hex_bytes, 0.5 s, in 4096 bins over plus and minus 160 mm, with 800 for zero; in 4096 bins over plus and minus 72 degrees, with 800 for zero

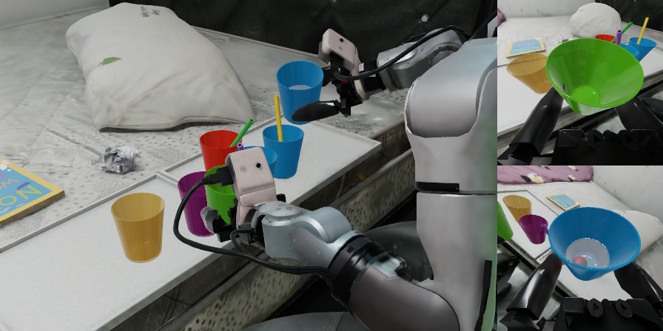R 84 324 818, -87 41 27, 14 -32 94, 63. L -25 413 638, -41 35 84, 90 0 44, 63. Camera 513, 0 48 88, 100 0 0

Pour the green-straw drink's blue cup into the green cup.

9816A38B58C985A6F167288D9F68C06FC824857668
